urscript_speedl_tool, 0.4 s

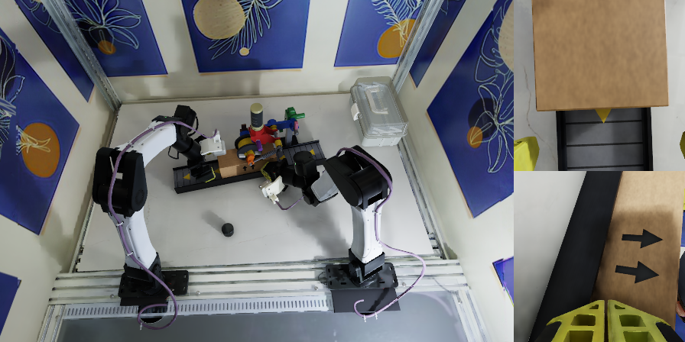R -3 886 559, -80 36 49, -28 -93 23, 0. L -187 856 566, 41 91 8, 21 -1 -98, 93. Camera 941, -3 85 53, 100 3 0

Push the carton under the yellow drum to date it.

speedl(in_tool([0.020, -0.030, -0.080, 0.02, -0.04, 0.00]), a=5) # right
rq_move(255) # right
speedl(in_tool([0.048, 0.003, 0.037, -0.02, 0.44, -0.01]), a=5) # left
rq_move(1) # left
